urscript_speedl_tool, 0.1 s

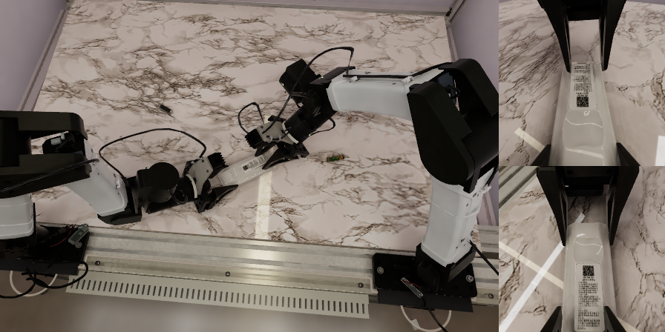R 30 677 323, -65 68 -34, -44 3 90, 34. L -50 704 289, 84 37 41, 44 0 -90, 51. Camera 716, 0 91 41, 100 0 0

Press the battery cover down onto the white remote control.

speedl(in_tool([0.000, 0.000, 0.000, 0.00, 0.00, 0.00]), a=5) # right
rq_move(161) # right
speedl(in_tool([-0.001, 0.005, -0.003, 0.00, 0.00, 0.00]), a=5) # left
rq_move(227) # left
